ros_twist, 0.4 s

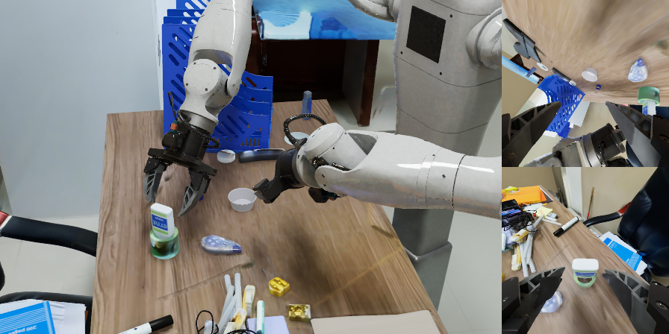R 549 -121 105, 58 38 -72, 54 -84 0, 70. L 354 -56 155, 1 -81 -59, 89 28 -36, 78. Camera 886 844 862, -40 -73 -55, -88 47 0

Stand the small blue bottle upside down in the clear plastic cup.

right_twist: {linear: {x: -0.015, y: -0.010, z: 0.037}, angular: {x: 0.00, y: -0.01, z: 0.00}}
right_gripper: {position: 0.070}
left_twist: {linear: {x: 0.000, y: 0.000, z: 0.000}, angular: {x: 0.00, y: 0.00, z: 0.00}}
left_gripper: {position: 0.079}
